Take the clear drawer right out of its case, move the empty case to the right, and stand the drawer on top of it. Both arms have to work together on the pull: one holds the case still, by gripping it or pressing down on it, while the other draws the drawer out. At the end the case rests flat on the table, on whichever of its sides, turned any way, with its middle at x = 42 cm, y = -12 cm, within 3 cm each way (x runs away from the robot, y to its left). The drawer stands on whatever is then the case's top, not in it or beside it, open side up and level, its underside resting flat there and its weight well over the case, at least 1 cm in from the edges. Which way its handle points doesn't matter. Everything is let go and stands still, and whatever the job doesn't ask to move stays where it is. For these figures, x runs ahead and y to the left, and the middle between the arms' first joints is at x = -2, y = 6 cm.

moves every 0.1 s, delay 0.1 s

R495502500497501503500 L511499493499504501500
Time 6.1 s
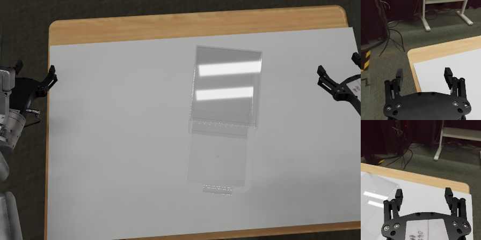C573 R578703344465527590593501536071e582728222 L415736360518530594598500481070e420722219

R489503500494502506500 L522499486498509502500
R484502500493503507500 L530499481497512503500
R483502500492503508500 L531500479497512504500
R483502500493502508500 L531499480498512504500
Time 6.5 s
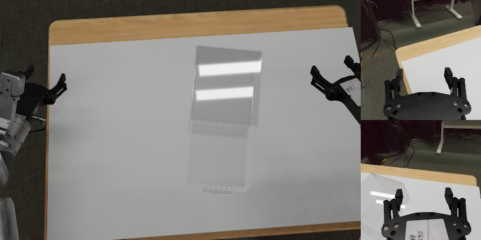C573 R574705344466533588594514531071e578729224 L425735353530533590594503467070e417720216

R483501501493503508500 L531500480497512503500
R483502501492503508500 L531499479497513503500
R482501501493502508500 L532498479497513504500
R483502500492503508500e548490494 L531496479497512504500
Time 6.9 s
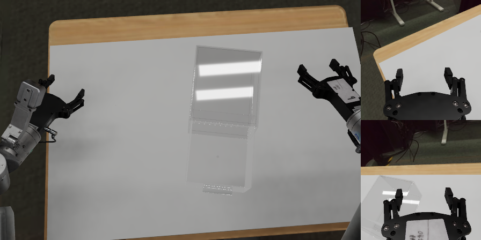C573 R567706345465536587592529526071e576729228 L437734345543538582587506451070e413717212

R485507498489503506500e552488497 L532494479497512503500
R482510497487503507500e537490504 L532493479497513503500
R486510497489502505500e527492504 L520496487498508502500
R486509498490502505500e509497508 L519494487499507502500
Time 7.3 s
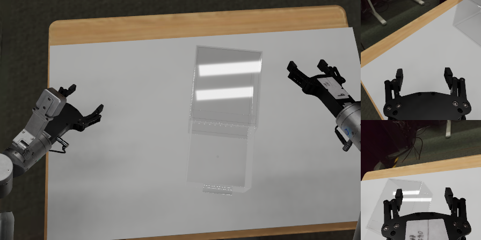C573 R562707345464542583590540518071e584727227 L448732338554542573578508438070e409714210

R487506500492502506500 L526492483498510503500
R483504500492502508500 L532489479497513504500
R489502501495502505500e499500506 L520493487499508502500
R489502501495502505500 L520492488499508502500
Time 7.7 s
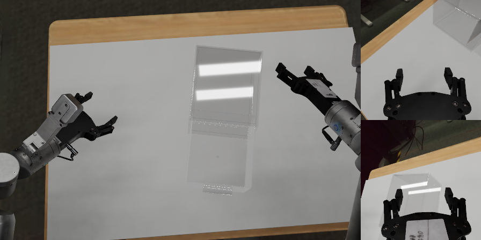C573 R557709345463547580586549511071e583727231 L457729331561546565569509429070e405711211

R488505500493503506500 L526493483498511503500
R482504500492502508500e498499509 L532489480498513503500
R488501501496501505500e517495504 L519494488499507502500
R492504501495502503500 L520496488499508502500
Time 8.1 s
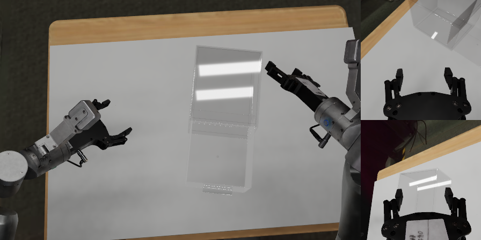C573 R552710345461550577582557504071e582727234 L466726324567550555559509420070e403709213

R487506499492503506500 L526498483498511503500
R483504500492503508500e510495509 L531496480498513504500
R483504501492502508500e517493509 L531498480498512504500
R486507500491502506500 L532499480497513504500
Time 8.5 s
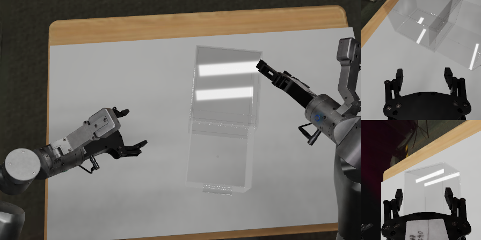C573 R546713345459554573575566493071e585726236 L477726317572554542546509411070e401707217

R484505500491503507500 L532499479497513503500
R483504500492503508500e508495509 L531498480498513503500
R482504500492503509500e514493509 L532499480498513503500
R486506500492503506500 L531499481498512503500
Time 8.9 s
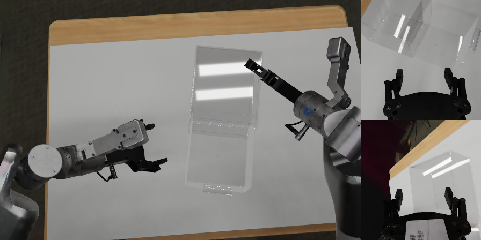C573 R540714345455557569566573482071e587725240 L489726308576559526528506404070e400707224

R485506500491502507500 L532500480498512503500
R483504500491502508500e506495511 L533502479498513503500
R484504501491503508500e512493510 L532502479498513503500
R486505500492503506500 L531503481498513503500e503496527
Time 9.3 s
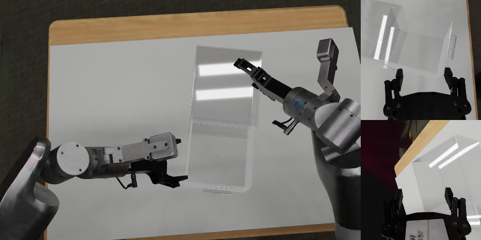C573 R534716345451560563556577470071e589723243 L501727299576564511512504401070e402707233

R487505500493503506500 L528504483498511503500e503495526
R487504500494502506500e509494507 L522505487499509503500
R489503500495501505500e517491507 L518504489499507502500
R496503500497501501500 L512502493499505501500
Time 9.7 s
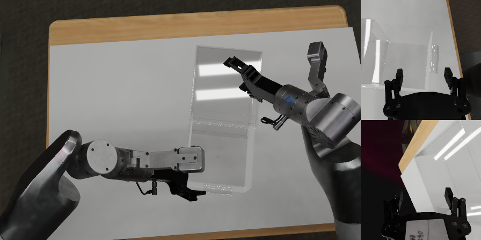C573 R529718345448561560548579461071e591722246 L510729292575566500498502400070e404706241

R496502500498501502500 L509502494499504501500e499494512
R496502500497501502500e512493504 L508502495499504501500e498492512
R495502500497501502500e515491506 L507502496500503501500
R498502501499500501500 L506502497500503501500
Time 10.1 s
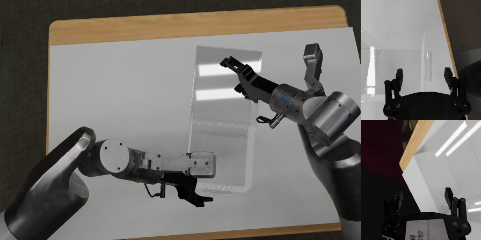C573 R527718345447562559545579458071e594720247 L513730290574567495493501400070e405705245

R497501500499500501500 L507502496
R498502500498501501500 L506501496499502501500
R497502500498501502500e508494504 L506501496499502501500e499493510
R497501500e511492504 L505501497500502501500e497492510
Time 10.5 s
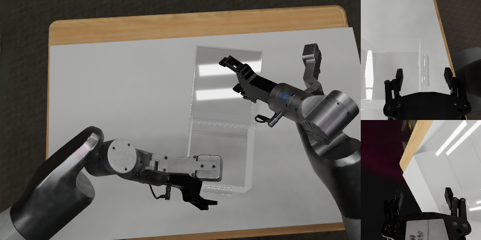C573 R525718345445561558542579456071e596718248 L516730288573568492490500401070e406705247

R501502501 L501502500
hold
hold
hold
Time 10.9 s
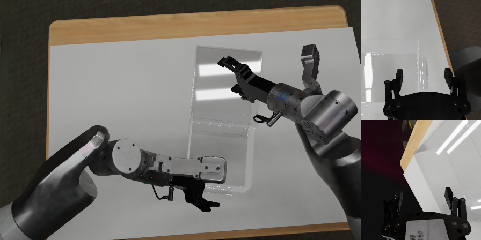C573 R526719345446561558542579456071e598717249 L517730288572568492489500401070e406703249

hold
R495505500 L501506500500500500492
R490511500499500500500 L501511499500501499492
R487515499 L501515498499501499487
R489515499 L501516499499500500491
R492512499e501499500 L501514499499500501495
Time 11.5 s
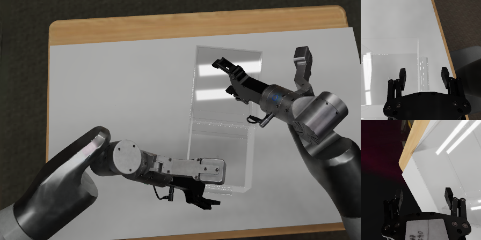C573 R522723346446561558543579456071e597718249 L517735288573568491488500401056e406704248

R496510499e504498500 L501511498
R499508500 L501509498
R500507500 L501509499
R500507499 L501508499
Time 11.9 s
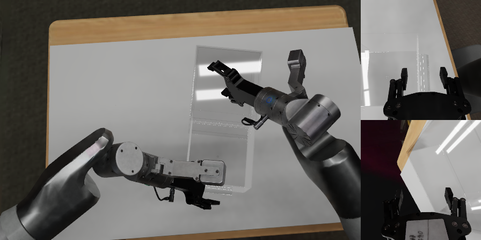C573 R521726346446561557542579455071e597718248 L517739288573568491488500401055e406705247

R500507499 L501507499
R501509499 L501507499
R501510499 L500507499
R502509498 L500504499
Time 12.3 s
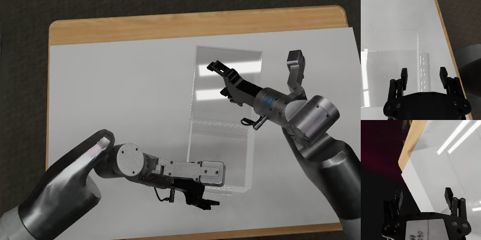C573 R520726346445560558542580457071e598718248 L517741288573568491488500401055e406705246

R502509498 L500502499
R502509498
R502509498
R502509498
R502509498
R502509498
R502509498
R502509498 L501500500500500500460
R502509498 L501500500500500500460
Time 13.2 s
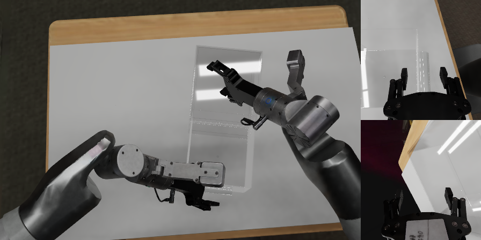C573 R520726346445560558541580457070e598718248 L517741287573568491488500401044e406705246

R502509498 L500500500500500500460
R502509498 L500500500500500500476
R502509498 L500500500500500500481
R502509498 L500500500500500500481
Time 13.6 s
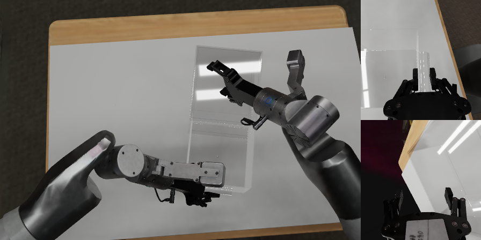C573 R520726346445560558541580457070e598718248 L517741287573568491488500401019e406705246

R502509498 L500500500500500500481
R502509498 L500500495
R502509498 L499499490
R502509498 L499499483
R502509498 L498499479
R502509498 L495498478
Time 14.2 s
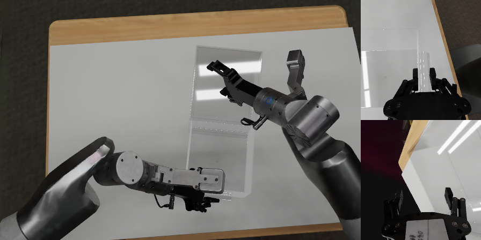C573 R520726346445560558541580457070e598718248 L517741283573568491488500401019e404705243

R502509498 L491496480
R502508498 L482487487
R502506498499500500500 L474479493
R502506498 L481484498
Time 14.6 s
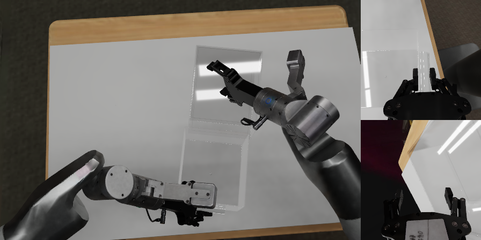C573 R520726346445560558541580457070e598718247 L510737277573568490488499401019e399701238

R502501498501501502500 L484482500
R502496498504501505500 L481475499
R501492498505500506500 L477471503
R503490493507500507500 L478470505
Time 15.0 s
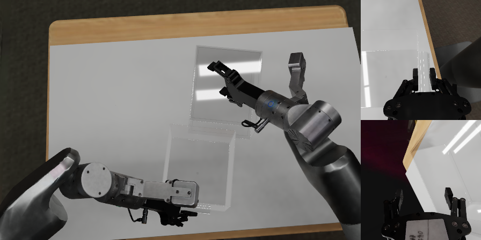C573 R520724346442554561536584461070e599719242 L502729277573568490488498401019e393695235

R504489489508500508500 L479468504
R506493485508500508500 L479467505
R509496476509500509490e505504453 L481468510e488476500
R511501467509500509490e506501441 L483469515e491477505
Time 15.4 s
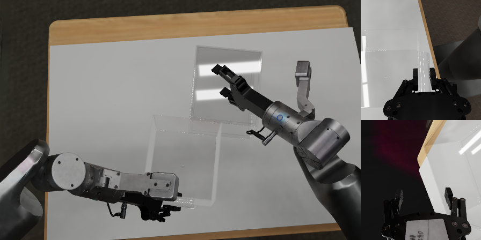C573 R522719341436536567526593474068e601719230 L494717279573568490487498401019e389688234

R510505469506501508493 L486476515
R510505469506501508491 L493483523502499500490
R512503466508500509492 L498488532501498500490
R511506466506500508494 L501490533
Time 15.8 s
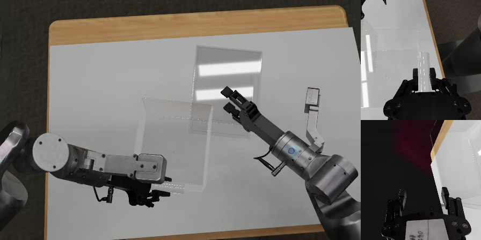C573 R525719328432518571513598487055e603717211 L491710288572568492489499401019e389683239

R510511472504501506493 L503492532e506492526
R507512477505500506494 L504494535501499499490e506489527
R507514478505500506495 L503494539
R506524486503501504494 L505494539501499500490
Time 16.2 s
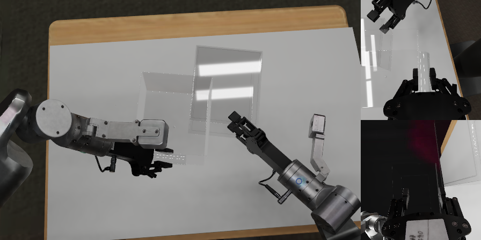C573 R527721318431505572504600496049e603713198 L492709301573568493491499400019e393682249

R503531492502501503495 L505494537
R501525496 L504494526500499499490e505486519
R498520503500500502500 L503495516e500483511
R496516510e488512509 L499497511
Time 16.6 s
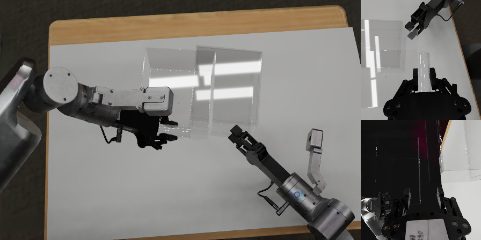C573 R528731316432501573501600499045e600713196 L495708312573568493492499400019e396681257

R497512509 L500497507
R497504510 L501497502
R497501511 L501498500e496488501
R496501512 L501498500e495485501
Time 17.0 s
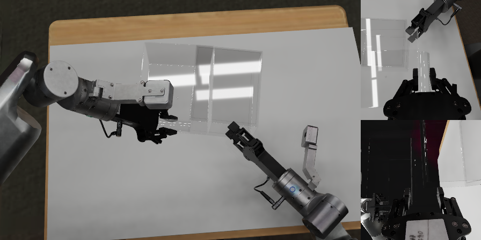C573 R527734321432501573500600499045e598716199 L495707313574567493492499400019e396678258

R497501510 L498498502
R497501506 L499497502
R498500506
R498501506
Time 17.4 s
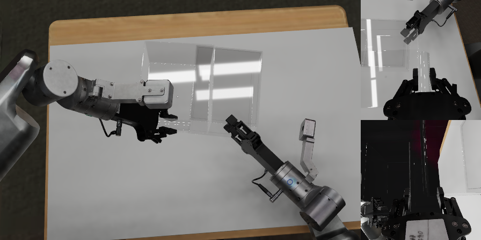C573 R526734324432501573500600499045e597718202 L494707314573568494492499400019e395675258

R498501507 Le496488500
R497501507 Le496487500
R498500505 L498501501
R499500502
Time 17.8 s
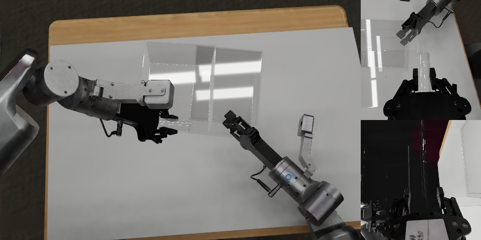C573 R526734326432501573500600499045e596719204 L495707314573568494492500400019e395673259

hold
hold
hold
hold
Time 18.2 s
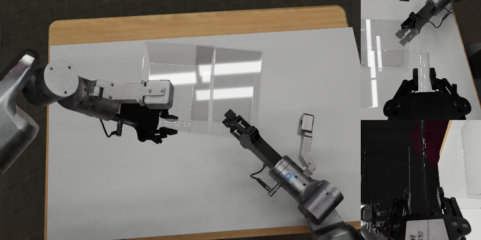C573 R526734326432501573500600499045e596719204 L495707314573568494492499400019e395672258

hold
hold
hold
R500500500500500500460
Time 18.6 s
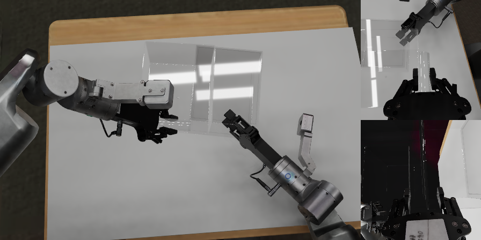C573 R526735326432501573500600499045e596719204 L495707314573568494492499400019e395672258

R500500500500500500460
R500500500500500500467
R500500500500500500486
hold
